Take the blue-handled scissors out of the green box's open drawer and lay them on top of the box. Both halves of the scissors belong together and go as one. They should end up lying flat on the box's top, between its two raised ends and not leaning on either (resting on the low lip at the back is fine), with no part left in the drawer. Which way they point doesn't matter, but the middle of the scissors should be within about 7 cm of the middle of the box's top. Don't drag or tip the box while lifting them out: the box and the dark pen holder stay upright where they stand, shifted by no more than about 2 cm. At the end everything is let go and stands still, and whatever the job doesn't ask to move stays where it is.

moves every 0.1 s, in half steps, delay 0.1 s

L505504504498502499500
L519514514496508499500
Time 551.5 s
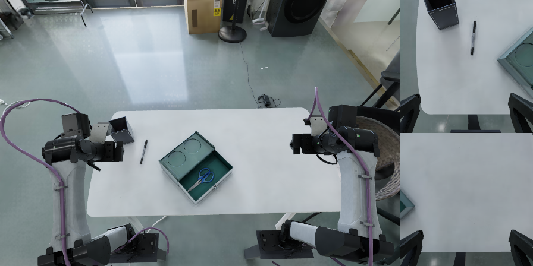C556 R595660343499588548600501500090 L418661339499589546600500502090

L544532528490518500500
L574552542483528500500
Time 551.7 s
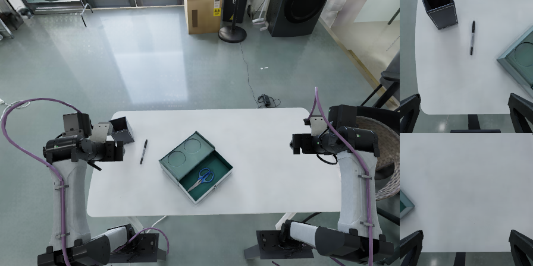C556 R595660343499588548600501500090 L420662340500589545600500499090

L599572548479536502500
L622586547475540504500
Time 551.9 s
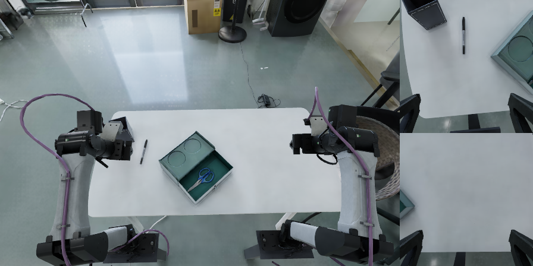C556 R595660343499588548600501500090 L427666343505592540599499489090

L642596537474544508500
L655604522474546511500
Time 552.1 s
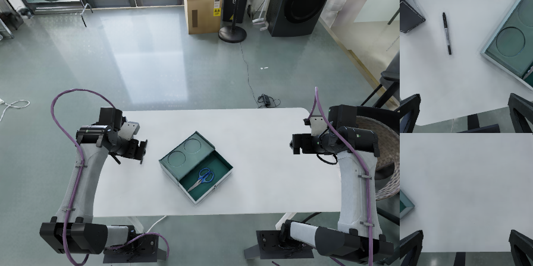C556 R595660343499588548600501500090 L438674347509595531597499476090

L662610500475548517500
L660614479477548518500
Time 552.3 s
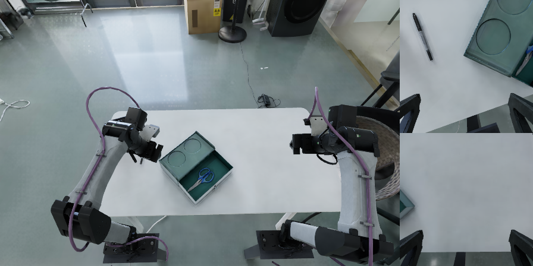C556 R595660343499588548600501500090 L453683348510597521592499461090

L652612458479546522500
L636608444483542523500
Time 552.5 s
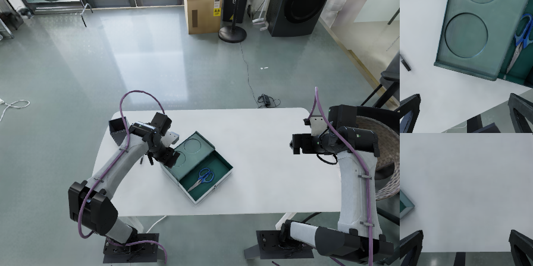C556 R595660343499588548600501500090 L467692345508599513584500446090

L613598437486538522500
L589584436490530520500
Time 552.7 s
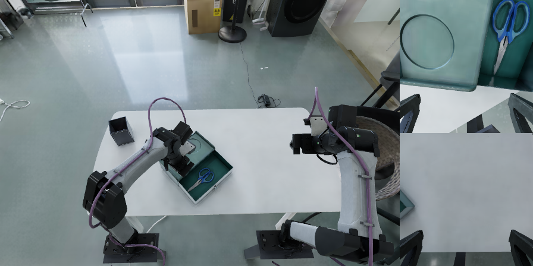C556 R595660343499588548600501500090 L479701340504600507576502435090

L561564448493522517500
L533544465496514512500
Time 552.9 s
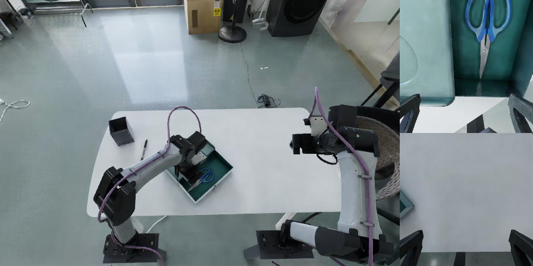C556 R595660343499588548600501500090 L489709333499600504567503426090

L510524483498504509500
L495512494498498509500
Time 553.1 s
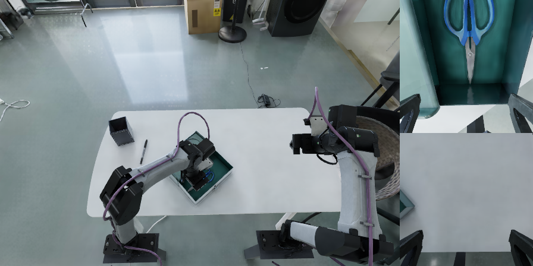C556 R595660343499588548600501500090 L492710331499600504564504423090

L490508497500498507500
L490508497497498508500
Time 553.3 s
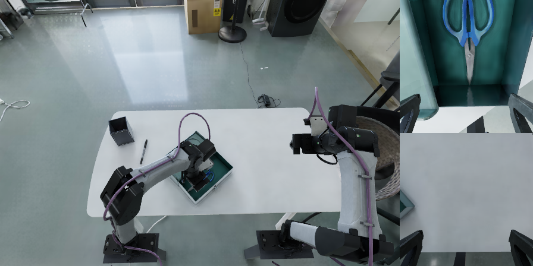C556 R595660343499588548600501500090 L492710332498600504564505424090

L491508496497498508500
L491508496495498506500
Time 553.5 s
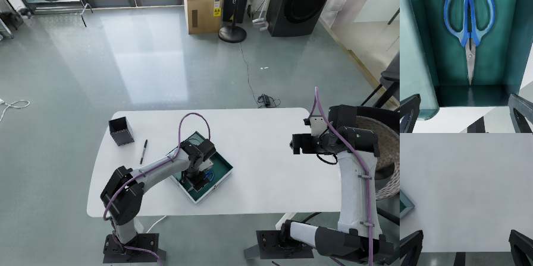C556 R595660343499588548600501500090 L492711332498600505565505424090

L491506496496498505500
L492502494
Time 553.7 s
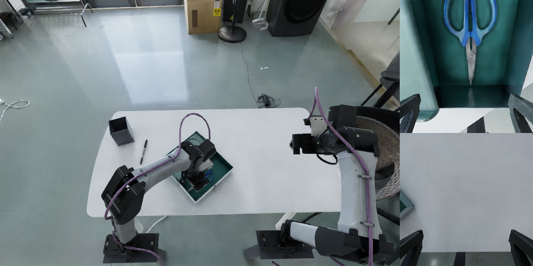C556 R595660343499588548600501500090 L491712332497600504565505424090

L495498494
L495498496
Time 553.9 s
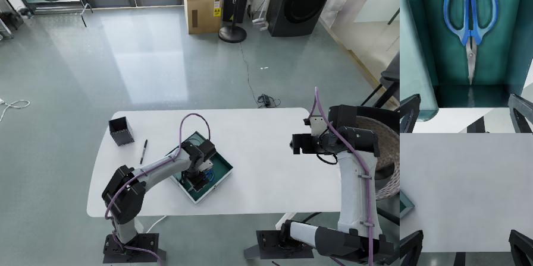C556 R595660343499588548600501500090 L491712331496600504565505424090

L497500498
hold
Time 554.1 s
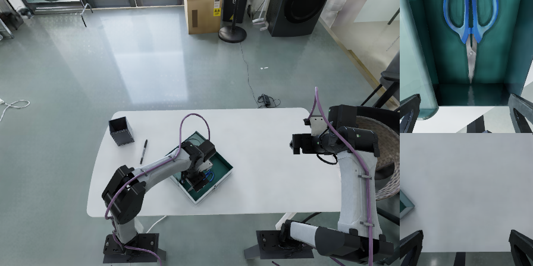C556 R595660343499588548600501500090 L491712331495600503565505424090

hold
hold
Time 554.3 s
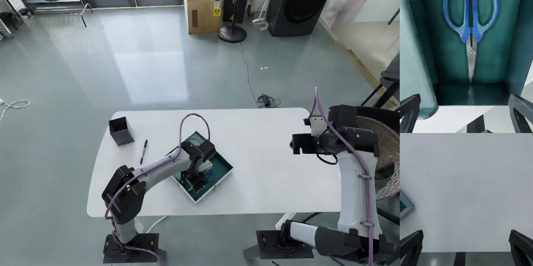C556 R595660343499588548600501500090 L491712331495600503565505424090

L508496503500500500460
L514490508500498500460
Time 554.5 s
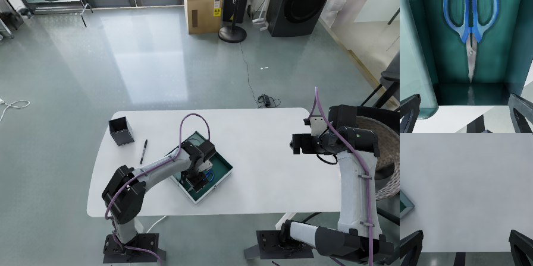C556 R595660343499588548600501500090 L491712331495600503565505424080

L523494512500496500469
L530500517501496498489
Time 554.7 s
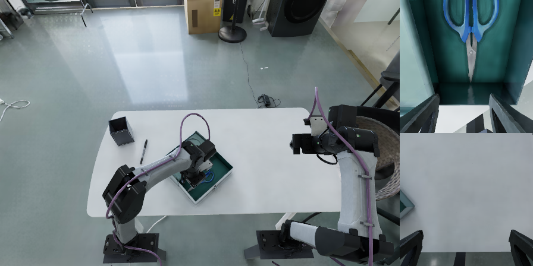C556 R595660343499588548600501500090 L492711332495600503566505425046

L525520513501496498495
L520538507
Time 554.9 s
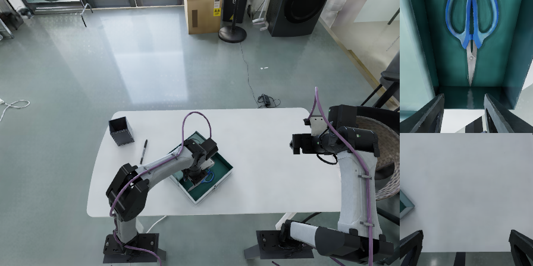C556 R595660343499588548600501500090 L493712333495600502567505426040

L517556507
L514568505
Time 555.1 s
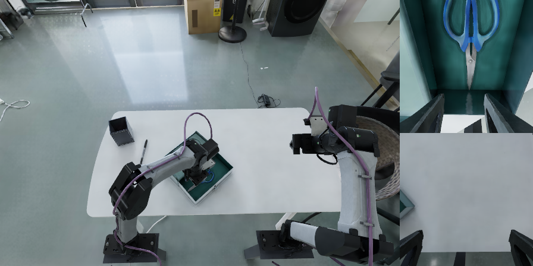C556 R595660343499588548600501500090 L493714333494600502567505426040

L512558504
L514550508
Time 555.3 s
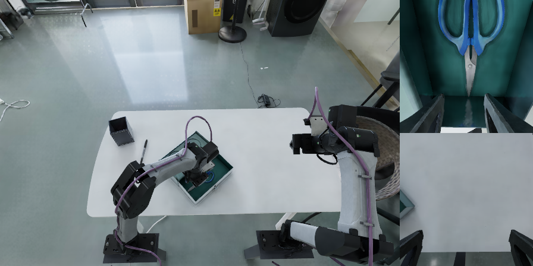C556 R595660343499588548600501500090 L493720332493600501567505426040

L517542510506502495500
L514540508505502496500
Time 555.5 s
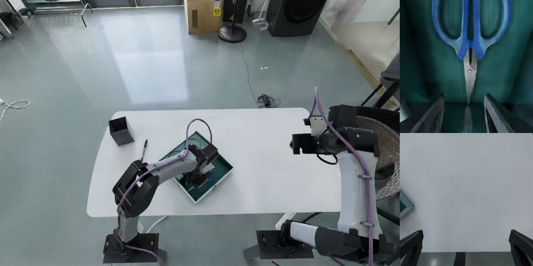C556 R595660343499588548600501500090 L493723333493600501567505426040

L511540506
L511534506
